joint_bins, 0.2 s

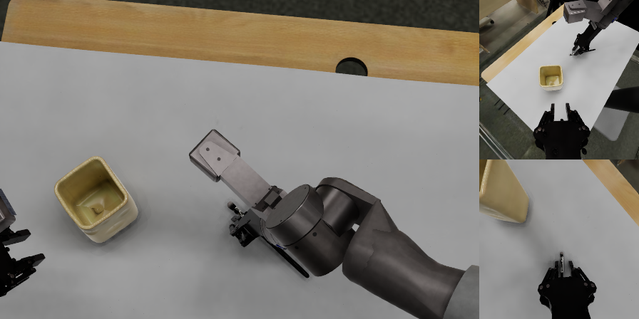R joints 47 28 -89 -85 65 45 -16, 383 -9 21, 23 30 -92, 79 -61 0, 25. L joints -30 94 81 -124 -52 10 -6, 283 256 142, 39 -47 -79, -77 -64 0, 28. Camera 149 -23 1087, 28 3 -96, 11 -99 0

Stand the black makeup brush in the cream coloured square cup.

127 126 127 132 126 126 130 92 128 128 128 128 128 128 128 108
